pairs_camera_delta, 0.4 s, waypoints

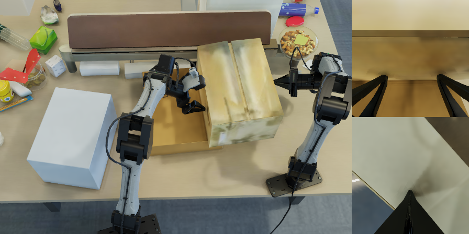R 350 -128 1346, -97 -1 25, 5 97 25, 0. L 90 -72 1354, 83 23 51, 10 83 -55, 98. Camera 1276, 0 -52 -85

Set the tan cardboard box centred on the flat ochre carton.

R: position x=-65 y=+10 z=-21 rotation rx=-6.6 ry=-5.7 rz=-5.5 | L: position x=+11 y=+7 z=-26 rotation rx=+2.3 ry=+11.1 rz=+2.3
